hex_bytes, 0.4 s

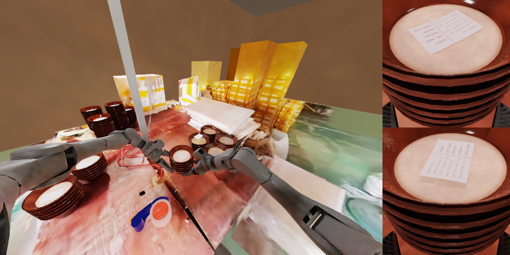R -13 595 475, -56 71 43, 61 1 79, 119. L -122 596 513, 70 71 3, 4 0 -100, 120. Base. Camera 643, 0 51 86, 100 0 0

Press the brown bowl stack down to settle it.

7AE80E70480681480602878A82173E7EE7FD7FB02C800800800
